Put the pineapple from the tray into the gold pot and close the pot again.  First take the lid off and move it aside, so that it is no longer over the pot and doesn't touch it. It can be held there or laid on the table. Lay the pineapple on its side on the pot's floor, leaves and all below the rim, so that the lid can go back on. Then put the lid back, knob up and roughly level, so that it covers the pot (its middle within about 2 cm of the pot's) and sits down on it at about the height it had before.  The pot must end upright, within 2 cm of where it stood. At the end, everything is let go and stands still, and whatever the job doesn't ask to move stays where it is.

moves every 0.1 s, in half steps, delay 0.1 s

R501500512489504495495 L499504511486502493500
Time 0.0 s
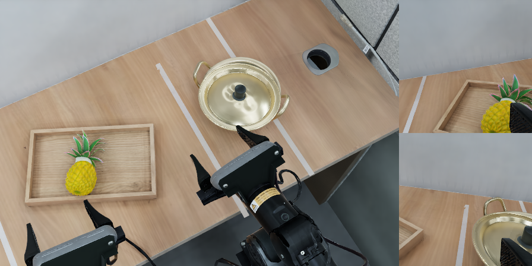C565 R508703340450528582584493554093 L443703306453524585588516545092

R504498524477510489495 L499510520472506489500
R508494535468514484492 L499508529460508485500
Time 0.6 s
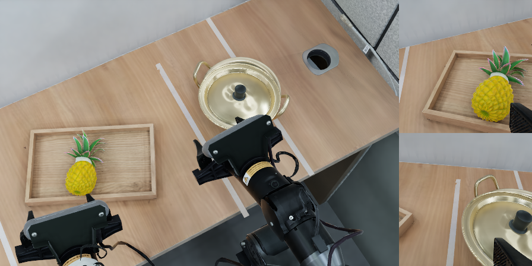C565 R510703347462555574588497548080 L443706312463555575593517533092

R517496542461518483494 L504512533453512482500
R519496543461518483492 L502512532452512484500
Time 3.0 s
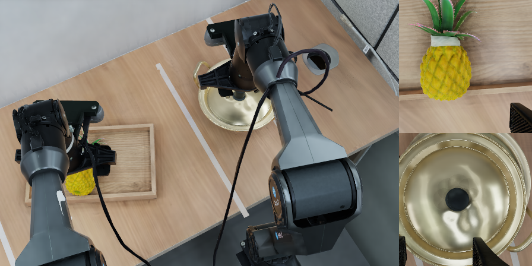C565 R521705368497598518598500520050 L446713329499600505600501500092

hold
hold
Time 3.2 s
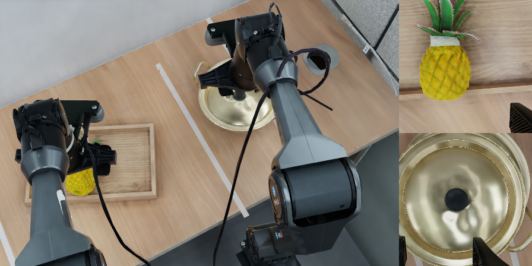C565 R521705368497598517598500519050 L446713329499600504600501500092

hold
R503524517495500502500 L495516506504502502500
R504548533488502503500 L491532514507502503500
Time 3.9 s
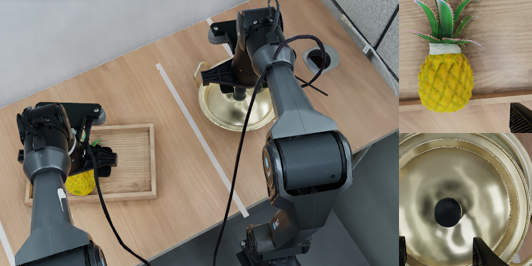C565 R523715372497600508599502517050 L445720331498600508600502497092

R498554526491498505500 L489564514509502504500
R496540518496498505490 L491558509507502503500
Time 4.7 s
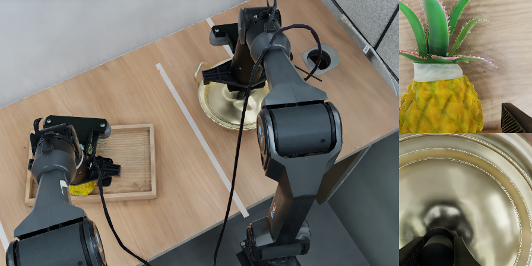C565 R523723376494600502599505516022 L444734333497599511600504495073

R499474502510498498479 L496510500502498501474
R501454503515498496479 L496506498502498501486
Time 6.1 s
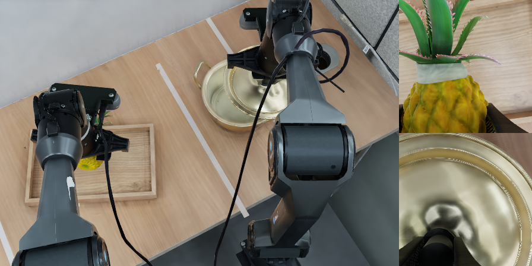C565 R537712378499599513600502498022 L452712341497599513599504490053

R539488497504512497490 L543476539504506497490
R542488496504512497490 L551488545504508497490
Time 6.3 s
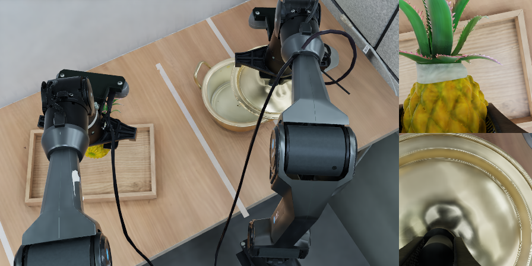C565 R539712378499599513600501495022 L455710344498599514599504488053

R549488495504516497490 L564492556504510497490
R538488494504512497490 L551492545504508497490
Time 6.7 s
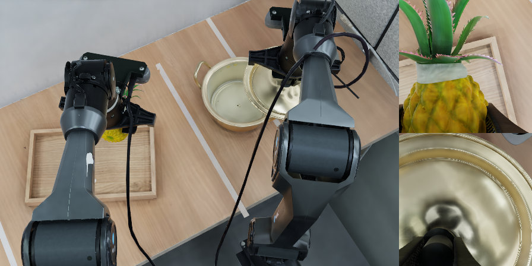C565 R546712377500599513599502487022 L464710352499599516598504481053

R549490491502516496490 L571496550506510496490
R539490492502512496490 L557494539506508496490
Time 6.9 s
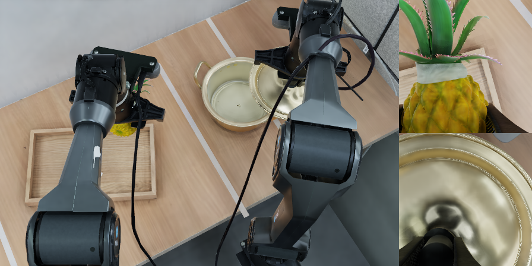C565 R549712377501599513599502484022 L468710355500599516598503479053

R538490490502512496490 L561494539506506496490
R541490489504514497490 L568492540506506496490
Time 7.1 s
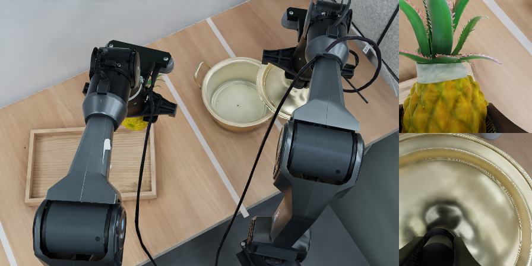C565 R552712376501599513598501479022 L474711358501599517597503475053

R546490487504516497490 L578492545509508495490
R537490489502512496490 L563494535506508496490
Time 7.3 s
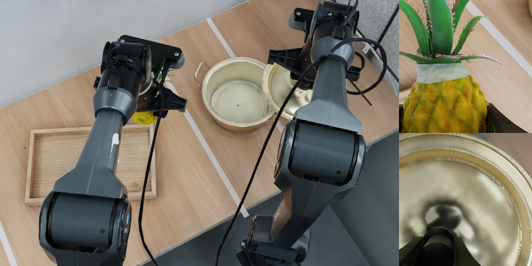C565 R555712375502599513597501476022 L478711361502598518596503474053

R537490489502512496490 L563494531506508496490
R540490486502514496490 L571492532506508496490
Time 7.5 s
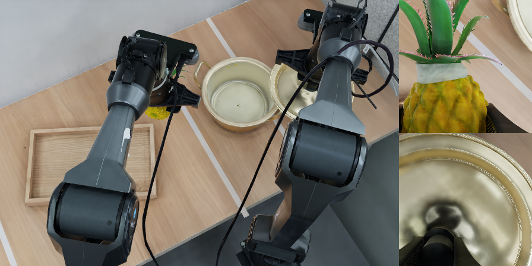C565 R558712374502599513596501472022 L484711363503598519595503470053

R546490482502516496490 L582492533507508495490
R538490485502512496490 L566492525506506496490
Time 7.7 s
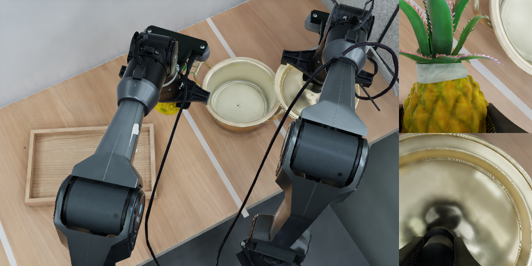C565 R561712373503599512595501468022 L489711366504598520595502468053

R537488484502512496490 L566494519504506495490
R539488483502514496490 L574494518504506495490
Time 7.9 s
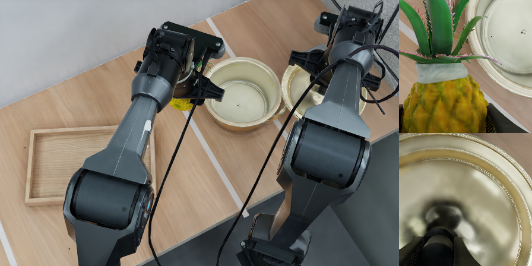C565 R564712372503599512593501464022 L496711368506597521594502465053

R543488481502514496490 L582492520505508494490
R537488484502512496490 L568492515504506495490
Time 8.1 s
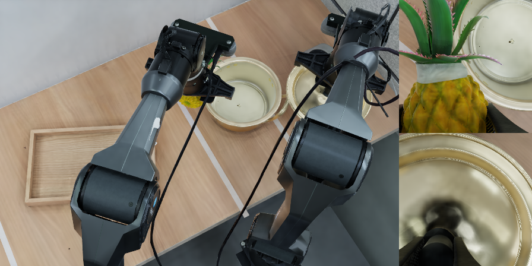C565 R567712371504599512592501461022 L501712370507597522593502463053

R532488484502510496490 L557492510502506496490
R528488484502508496490 L550492507502504496490
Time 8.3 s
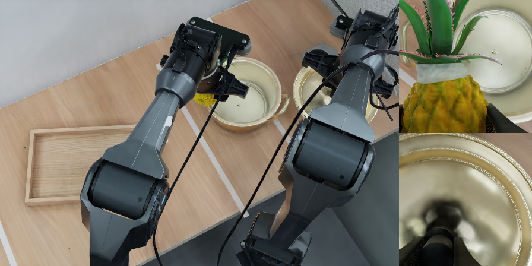C565 R570712370504599512591501458022 L507712371509597523592501460053

R525490485502508496490 L547492505
R521490488502506496490 L540492504502502496490
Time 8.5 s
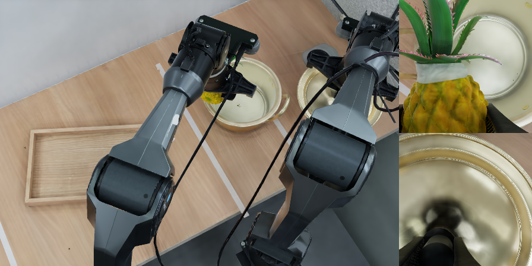C565 R572712369504599512589501455022 L510712372509597523591501459053

R517488488502506496490 L534492503
R513488491502504496490 L526492502502502496490
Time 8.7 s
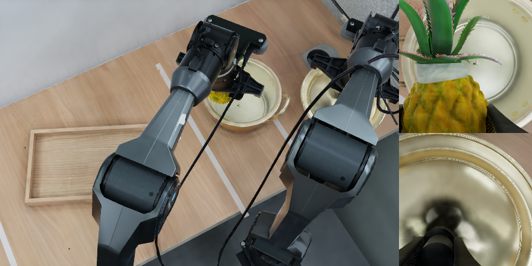C565 R573712368505599512588501453022 L514712372510597523591501458053

R513490491 L523490502
R512490493502504496490 L521490502
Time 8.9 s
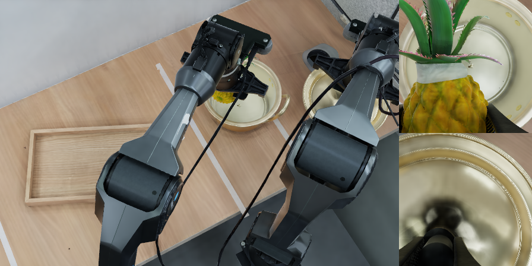C565 R574712368505599512588501452022 L516712372511597523590500457053

R512490493 L521490502504500497490
R512488493 L521490502
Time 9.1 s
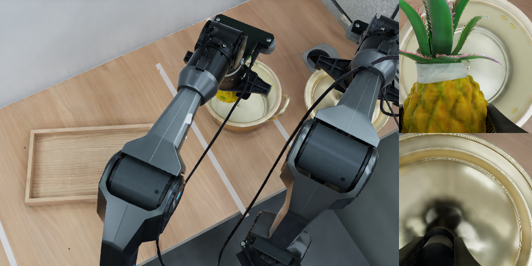C565 R575712367505599511587501451022 L517712372511597523590500456053

R510488494 L517490502
R507490495 L512490503
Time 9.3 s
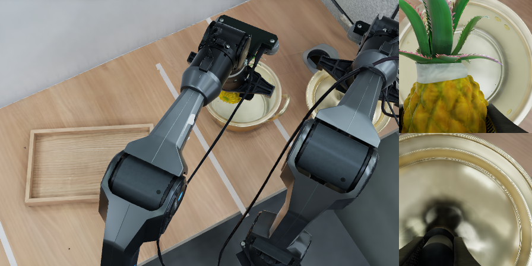C565 R576712367505599511587501450022 L519712372511597523590500456053

R504488497 L505490503
R504488497 L501490503
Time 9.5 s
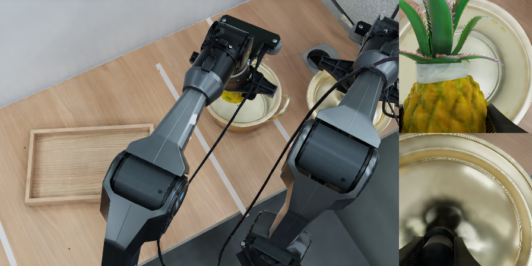C565 R576712367505599511587501450022 L519712372511597523590500456053

R504490497 L501490503
R504488497 L502492501
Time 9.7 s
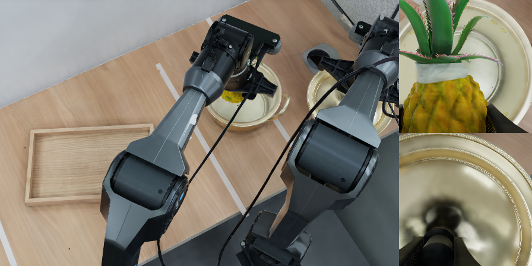C565 R576712367505599511587501450022 L519712372512597523590500456053

R504490497 L502494501
R501494498 L500494500
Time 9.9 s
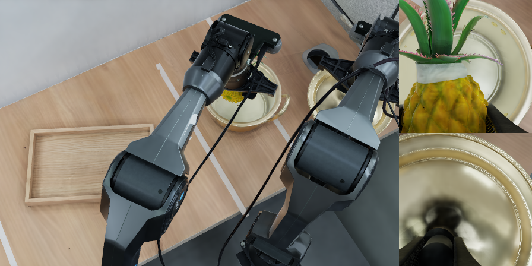C565 R576711367506599512587501450022 L519712373512596524590500457053

L500496500
L500496500
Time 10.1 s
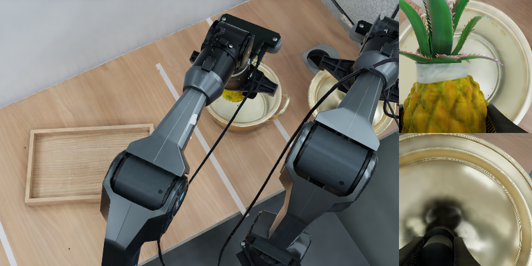C565 R576711366506599512587501450022 L520712373512596524590500457053

hold
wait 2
L504526500495502502504
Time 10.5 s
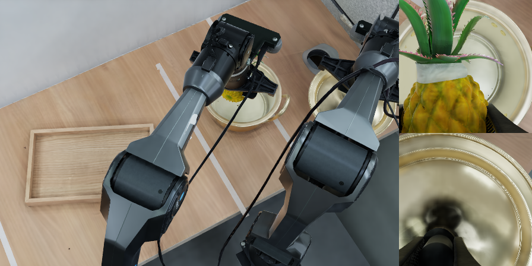C565 R576711366506599512587500450022 L520712373512596524590500457053

L509554500488502503500
L511582501483502507500
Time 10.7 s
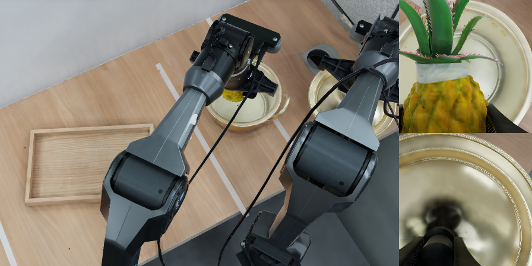C565 R576711366506599512587500450022 L520712373512597524590500457054

L510600498478502509500
L507598495480502508500
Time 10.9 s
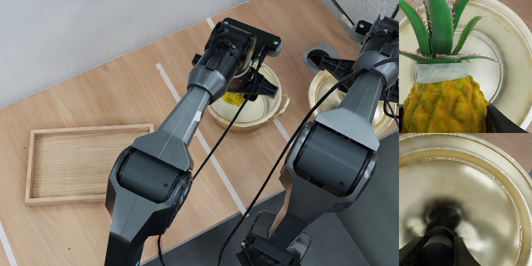C565 R576711366506599512587500450022 L520718373510598519590500457054

L503586495483502507500
L502570496487500505500
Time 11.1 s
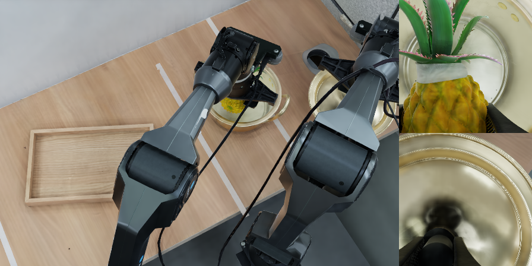C565 R576711366506599512587500450022 L521726373507599514590500456054

L503560499489500504500
L504546500492500503500
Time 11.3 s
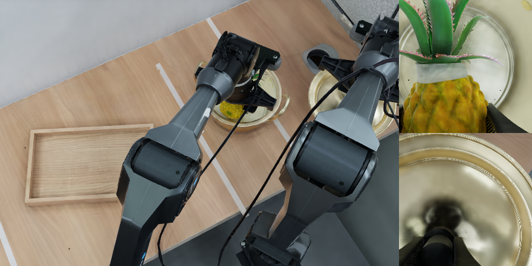C565 R576711366506599512587500450022 L520732372505599510590500456054

L504538500493500501500
L503526499
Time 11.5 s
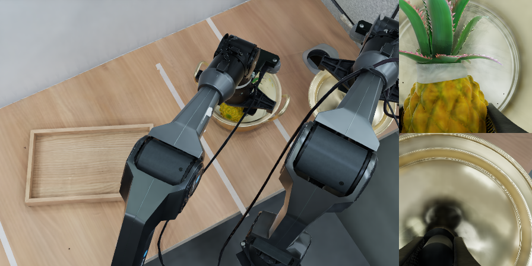C565 R576711366506599512587500450022 L520734372504600508590500456054

L503516499
L503512499498500499515
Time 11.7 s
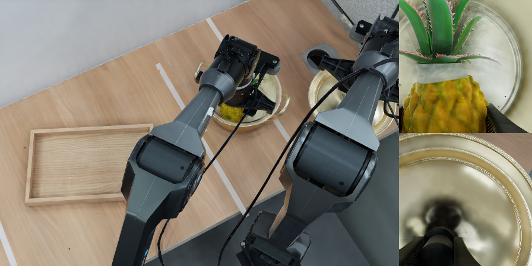C565 R576711366506599512587500450022 L520735372504600508590500456054

L504510497498500499515
L504494497501500498510
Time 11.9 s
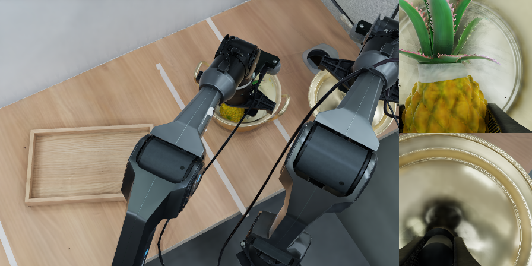C565 R576711366506599512587500450022 L520735373504600508590500456067

L502478496504500497500
L503446499510500494500
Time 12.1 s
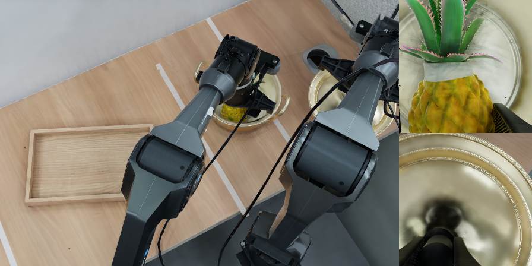C565 R576711366506599512587500450022 L521734373504600509590500456068

L503416499515500492500
L501392498520500487500
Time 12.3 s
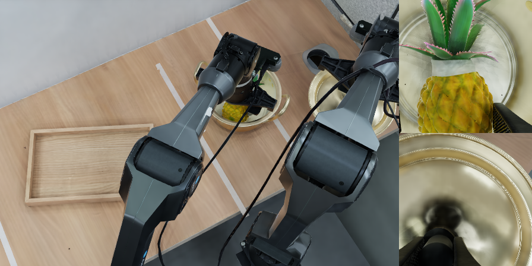C565 R576711366506599512587500450022 L521730373506599512590500456068

L500382496521500488500
L499422493513500491500
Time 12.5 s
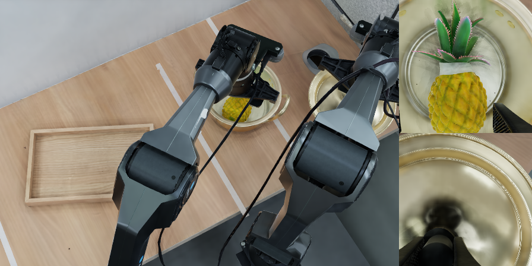C565 R576711366506599512587500450022 L521718374510597520590500456068

L499464493504500495500
L498498495
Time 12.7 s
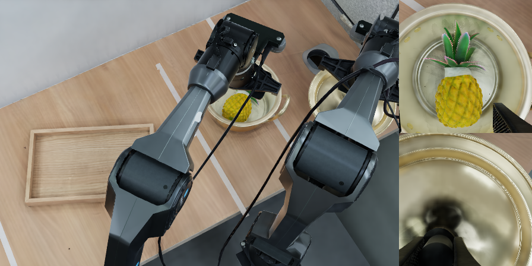C565 R576711366506599512587500450022 L521712374512596524590500456068

L499510493
L498510495
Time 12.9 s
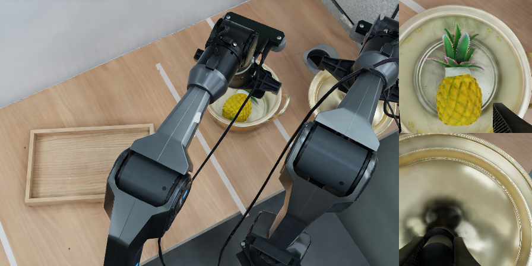C565 R576711366506599512587500450022 L521712374512596524590500456068

L500508496
L500508496
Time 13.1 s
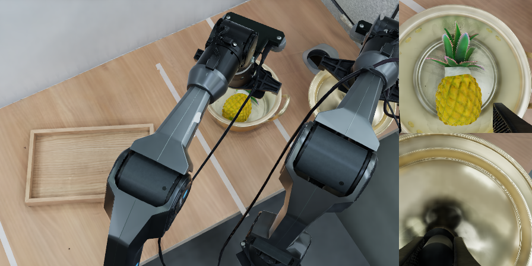C565 R576711366506599512587500450022 L522712374512596524590499456068

L500508496
L499508497
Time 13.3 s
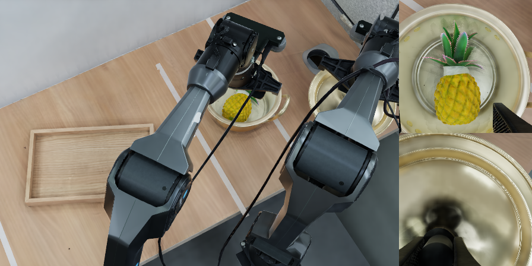C565 R576711366506599512587500450022 L522712373512596523590499456068

L499506497
L498504499
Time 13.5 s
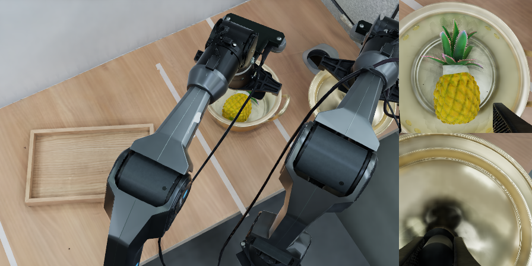C565 R576711366506599512587500450022 L522712373512597523590499456068

hold
hold
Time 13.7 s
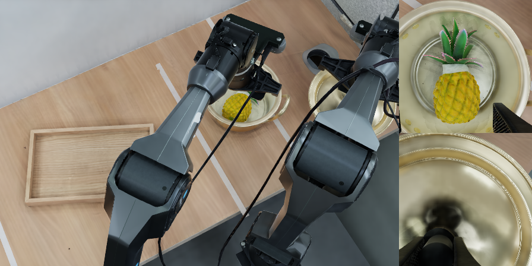C565 R576711366506599512587500450022 L522713373512597522590499456068

hold
R484500510500494500490 L473498487502498501500
R468500520500488500490 L447494476502496501500
R462500524500484500490 L436488476504496502500
